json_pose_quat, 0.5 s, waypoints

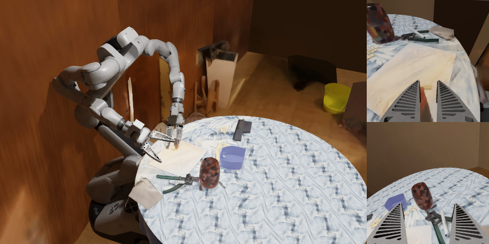R 335 -264 189, 92 -1 -38, -13 -95 -29, 119. L 273 -21 37, 16 -73 -67, -98 -22 1, 41. Camera 855 -1468 1255, -28 78 -56, 94 34 0
{"right": {"position": [0.335, -0.264, 0.189], "rotation": [0.085, -0.819, 0.139, -0.550], "gripper": 0.119}, "left": {"position": [0.273, -0.021, 0.037], "rotation": [0.256, 0.714, -0.569, 0.317], "gripper": 0.041}}

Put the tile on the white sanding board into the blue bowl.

{"left": {"position": [0.275, -0.026, 0.029], "rotation": [0.258, 0.707, -0.579, 0.312], "gripper": 0.026}}
